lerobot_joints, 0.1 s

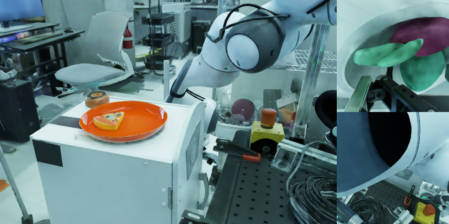R joints -24 91 -16 -63 63 121 -126, 520 -245 -374, 12 56 -82, -78 56 27, 78. Camera 242 476 278, 35 -84 -41, -92 -38 0
{"j1.pos": -24.5, "j2.pos": 90.7, "j3.pos": -16.1, "j4.pos": -63.4, "j5.pos": 63.4, "j6.pos": 121.1, "j7.pos": -125.8, "grip.pos": 87}

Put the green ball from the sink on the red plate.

{"j1.pos": -24.5, "j2.pos": 90.7, "j3.pos": -16.1, "j4.pos": -63.2, "j5.pos": 63.3, "j6.pos": 120.9, "j7.pos": -125.7, "grip.pos": 88}
